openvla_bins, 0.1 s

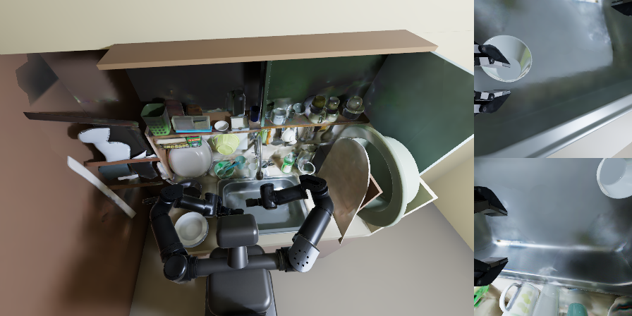R 189 272 1256, 7 10 99, -13 -99 10, 62. L -6 419 1252, 48 49 73, -12 86 -50, 34. Camera 1343, -1 -63 -78

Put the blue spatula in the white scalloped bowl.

128 128 128 128 128 128 150 118 115 126 137 133 120 81
